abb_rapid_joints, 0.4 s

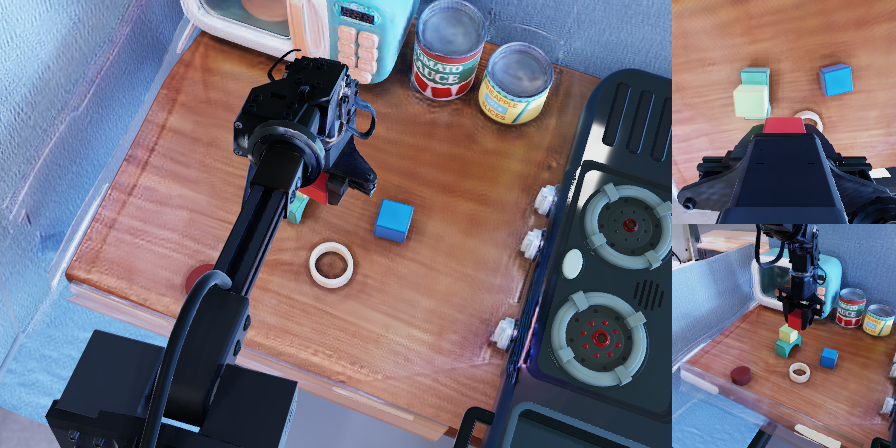R joints 8 17 5 -1 66 16, 357 48 107, 1 0 -100, -14 -99 0, 30. Camera 87 -78 781, 33 13 -94, 38 -92 0
MoveAbsJ [7.8,17.4,4.7,-0.7,65.8,15.8], vmax, fine, tool0;
g_MoveTo 30.2;

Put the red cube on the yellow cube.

MoveAbsJ [11.3,21.6,-0.2,-0.7,66.6,19.2], vmax, fine, tool0;
g_MoveTo 0.0;
